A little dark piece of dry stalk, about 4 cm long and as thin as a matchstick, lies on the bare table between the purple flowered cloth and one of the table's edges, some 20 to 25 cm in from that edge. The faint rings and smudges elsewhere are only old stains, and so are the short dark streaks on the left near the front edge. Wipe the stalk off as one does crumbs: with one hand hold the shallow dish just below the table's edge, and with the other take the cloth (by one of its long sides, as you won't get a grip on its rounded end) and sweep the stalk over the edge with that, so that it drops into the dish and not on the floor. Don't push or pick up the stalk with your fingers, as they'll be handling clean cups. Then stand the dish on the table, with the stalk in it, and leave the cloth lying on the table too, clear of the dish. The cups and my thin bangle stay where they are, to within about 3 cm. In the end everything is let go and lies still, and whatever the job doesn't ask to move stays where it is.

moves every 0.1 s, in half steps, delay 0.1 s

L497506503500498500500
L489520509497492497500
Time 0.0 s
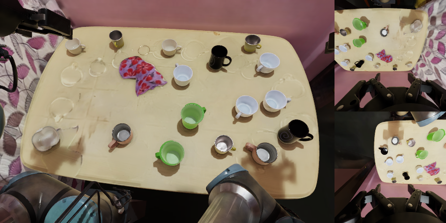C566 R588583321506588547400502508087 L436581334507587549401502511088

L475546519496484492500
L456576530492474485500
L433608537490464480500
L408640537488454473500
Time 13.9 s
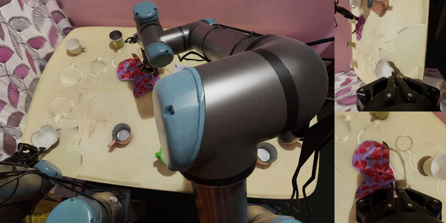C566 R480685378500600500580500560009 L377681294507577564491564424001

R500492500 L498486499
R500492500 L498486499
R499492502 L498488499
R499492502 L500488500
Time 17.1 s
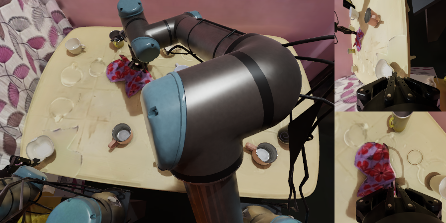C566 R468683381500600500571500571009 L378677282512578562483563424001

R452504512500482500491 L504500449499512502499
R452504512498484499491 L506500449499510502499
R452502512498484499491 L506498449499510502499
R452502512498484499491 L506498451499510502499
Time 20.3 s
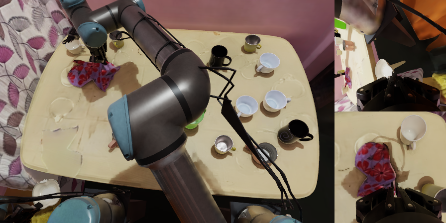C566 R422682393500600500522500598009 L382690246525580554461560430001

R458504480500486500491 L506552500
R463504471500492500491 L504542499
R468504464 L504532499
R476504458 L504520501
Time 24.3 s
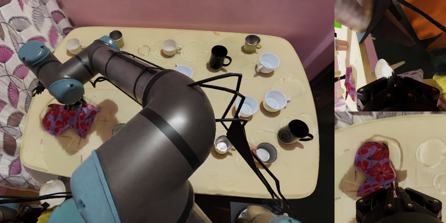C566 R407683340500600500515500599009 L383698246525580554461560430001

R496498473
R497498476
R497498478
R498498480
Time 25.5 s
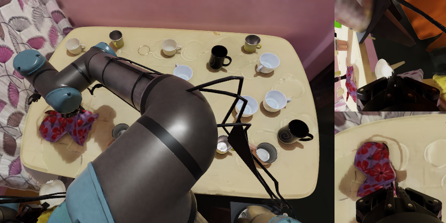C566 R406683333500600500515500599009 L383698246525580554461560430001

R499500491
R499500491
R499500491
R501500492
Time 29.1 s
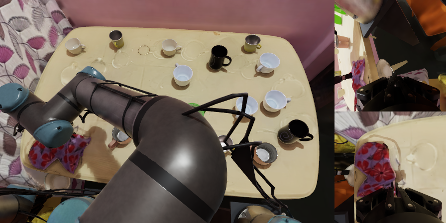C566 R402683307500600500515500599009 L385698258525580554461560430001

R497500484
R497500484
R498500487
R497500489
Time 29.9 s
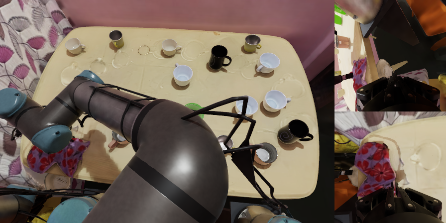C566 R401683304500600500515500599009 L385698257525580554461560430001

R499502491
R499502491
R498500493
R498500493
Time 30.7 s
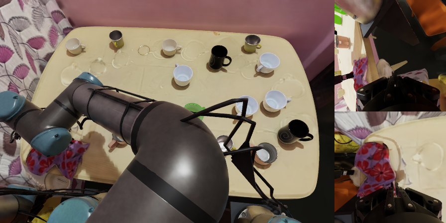C566 R401683302500600500515500599009 L385698257525580554461560430001

R499500496
hold
hold
hold
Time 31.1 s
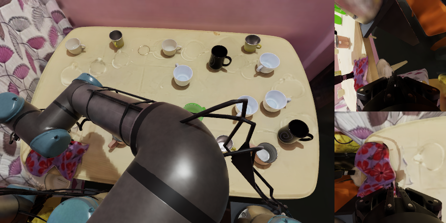C566 R401683301500600500515500599009 L385698257525580554461560430001

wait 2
R502500513 L497498489
R504500527 L496498475
R505500537 L495500465
R506502544 L495500456
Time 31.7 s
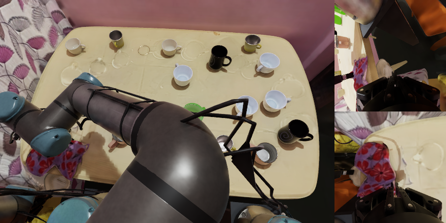C566 R401682302500600500515500599009 L384698256525580554461560430001

R508504547 L494500454
R507504549 L495500452
R506504544 L494490456
R505504542 L494480460
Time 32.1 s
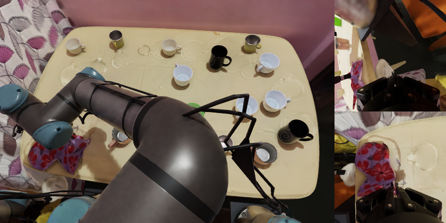C566 R402682308500600500515500599008 L383698250525580554461560430001

R506504538 L495472465
R505504529 L496474473
R504504525 L499470483
R504502520 L499464489
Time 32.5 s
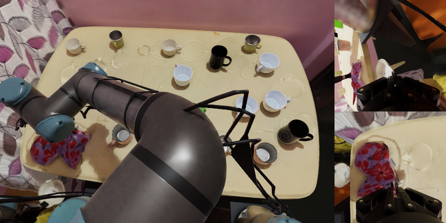C566 R403682312500600500515500599008 L383695247525580554461560430001

R504502520 L500460494
R504502520 L501454498
R503504522 L501452498
R503504522 L502452501
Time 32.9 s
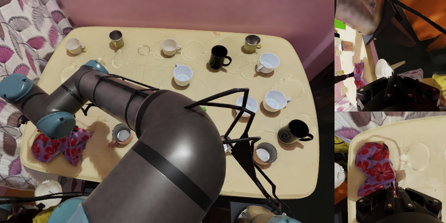C566 R403682314500600500515500599008 L383691246525580554461560430001

R503504522 L502450501
R503504522 L501452504
R503504522 L502452507
R503504522 L503452511
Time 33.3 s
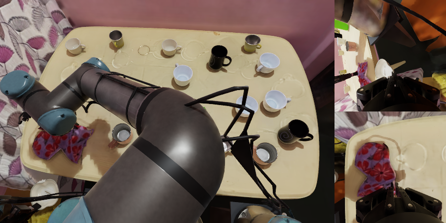C566 R403682317500600500515500599008 L383684246525580554461560430001

R503504522 L501452515
R502504520 L501460515
R504504527 L501468521
R506504534 L503474530
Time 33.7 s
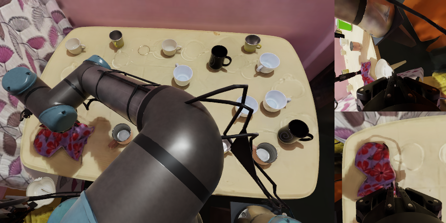C566 R404682320500600500515500599008 L383679248525580554461560430001

R506504540 L503484537
R506502544 L505490544
R508502547 L505496548
R507502549 L505500550
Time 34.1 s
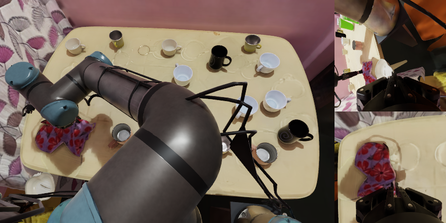C566 R404682324500600500515500599008 L383677251525580554461559430001

R509504549 L505500550
R508504551 L505502550
R508504551 L505502550
R507504549 L505502548
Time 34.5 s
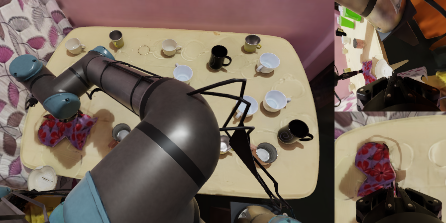C566 R405682330500600500515500599008 L383677257525580554461559430001

R507504549 L505502548
R507504549 L505502548
R507504549 L506502551
R509504549 L506502551
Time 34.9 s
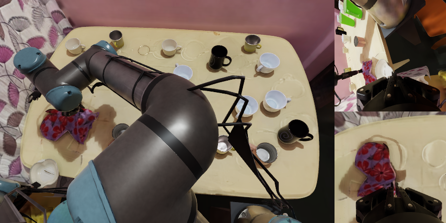C566 R406682336500600500515500599008 L383677264525580554460559430001

R509504549 L506504551
R508504551 L506504551
R509504549 L505504550
R507504549 L505504548
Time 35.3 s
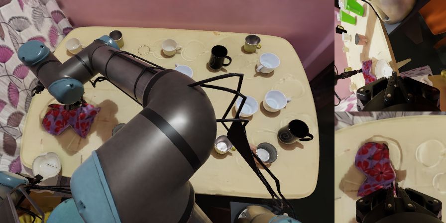C566 R407682341500600500515500599008 L384677269525580554460559430001

R506504538 L505502537
R506504534 L506502534
R505504531 L505502531
R505504529 L505502531
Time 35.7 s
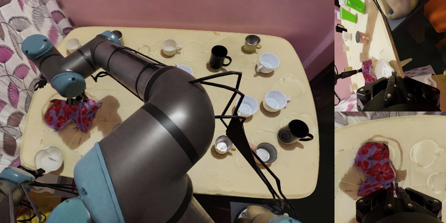C566 R408682346500600500515500599008 L384678274525580554460560430001

R504504527 L505504531
R504504527 L505504529
R503504524 L504504527
R503504522 L503504524
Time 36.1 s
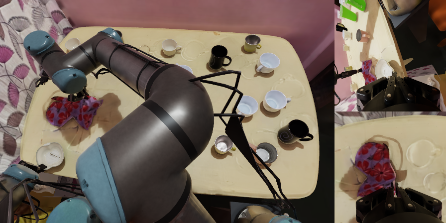C566 R408682349500600500515500599008 L384678278525580555460560430001

R504504520 L503504522
R503504518 L504502520
R503504516 L503502518
R503504511 L502506513
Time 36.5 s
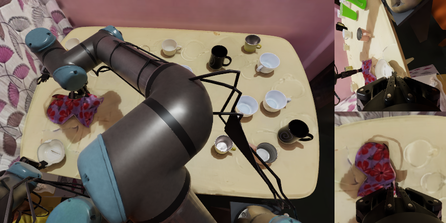C566 R409682352500600500515500599008 L385678281525580555461560430001

R502504507 L503508509
R501504504 L502510507
R501504503 L503512505
L503512503
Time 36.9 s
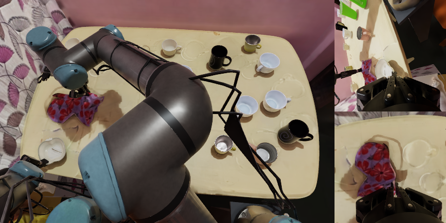C566 R409682353500600500515500599008 L385678282525580555461560430001

L503510503
L503510503
L501510503
L501510503
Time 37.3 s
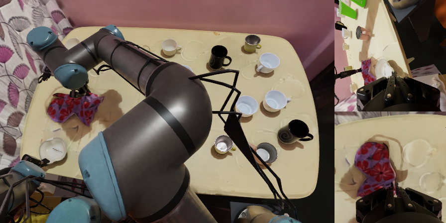C566 R409683353500600500515500599008 L385680283525580555461560430001

L501508503
L502508501
L502508501
L502508501
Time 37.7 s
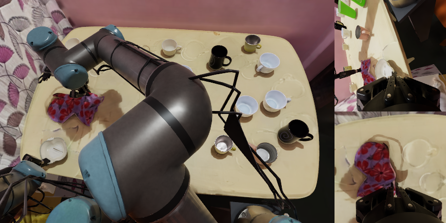C566 R409683353500600500515500599008 L385680283525580555461560430001

L503510499
L503510499
L503510499
L503508499
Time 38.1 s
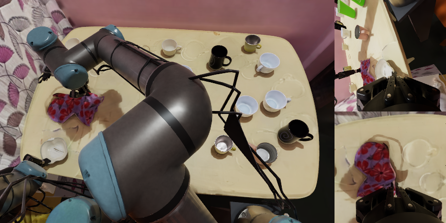C566 R409683353500600500515500599008 L385681283525580555461560430001

L503506499
L503504499
hold
hold
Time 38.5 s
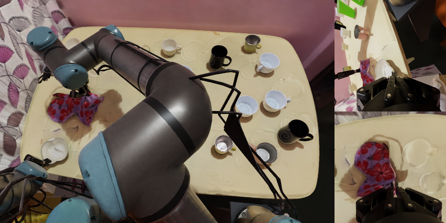C566 R409683353500600500515500599008 L385682283525580555461560430001

hold
hold
R498498499500500500525 L500500500500500500521
R498498499500500500525 L500500500500500500521
R498498499500500500525 L500500500500500500521
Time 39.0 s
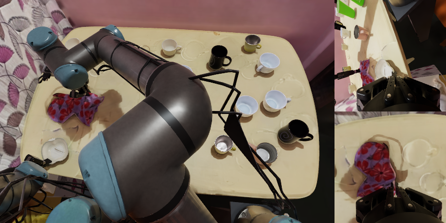C566 R409683353500600500515500599008 L385682283525580554461560430001

R500500500500500500525 L500500500500500500521
R500498500500500500520 L500500500500500500515
hold
hold
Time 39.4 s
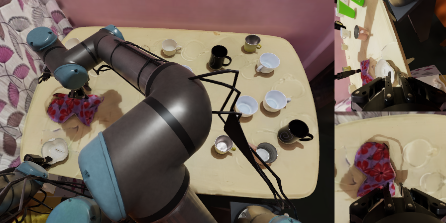C566 R409683353500600500515500599033 L385682283525580554461560430022

hold
hold
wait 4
R499480502500500500507 L494480487
R501460504500500500507 L487460475
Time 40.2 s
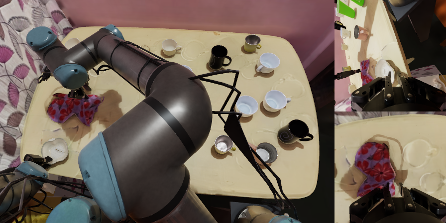C566 R409683353500600500515500599033 L385682283525580554461560430022

R501440509500500500515 L482442465500500500505
R503426511500500500515 L480428458500500500505
R506414515500500500523 L484422459500500500525
R510406516500500500520 L488420460500500500525
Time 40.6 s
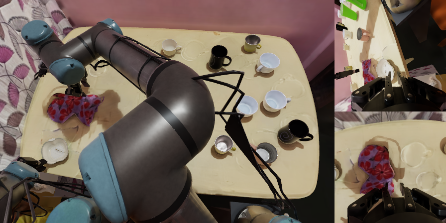C566 R409676354500600500515500599043 L383677279525580554461559430023

R515398520500500500528 L493418464502500501540
R518394523500500500524 L494418466502500501539
R522392524500500500531 L495418469502500501540
R523390527500500500525 L495418469500500500539
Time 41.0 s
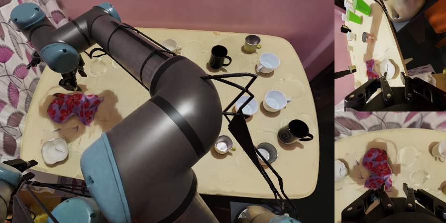C566 R410665356500600500515500599063 L382667275525580554461560430050

R518412521500500500520 L497434476500500500535
R514434515500500500515 L497450482500500500523
R510460509500500500508 L499470489499500502519
R506478506 L500482494499500502510
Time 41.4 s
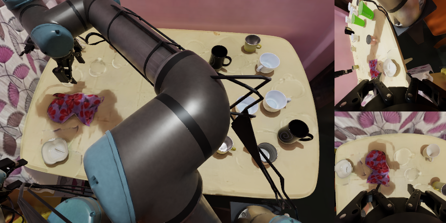C566 R412654358500600500515500599086 L382659272525580554461560430082

R503490503 L499490497
R501496503 L499494497
hold
hold
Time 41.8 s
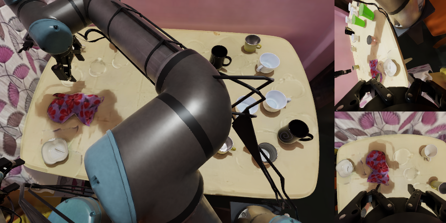C566 R413652359500600500515500599087 L382658271525580554460559430088

hold
hold
hold
hold
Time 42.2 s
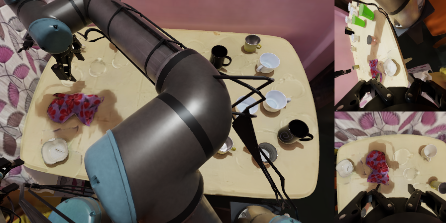C566 R413651359500600500515500599087 L382657271525580554460559430088

hold
hold
hold
hold
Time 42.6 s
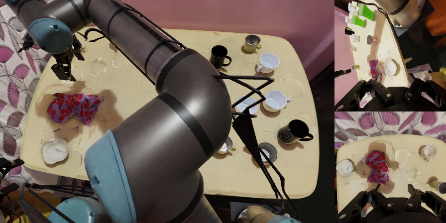C566 R413651359500600500515500599087 L382657271525580554460559430088

hold
hold
hold
hold
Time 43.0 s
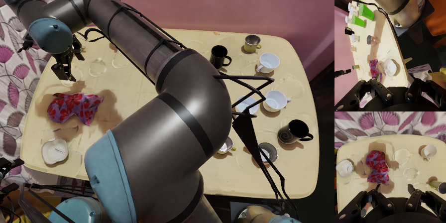C566 R413651359500600500515500599087 L382657271525580554460559430088

done
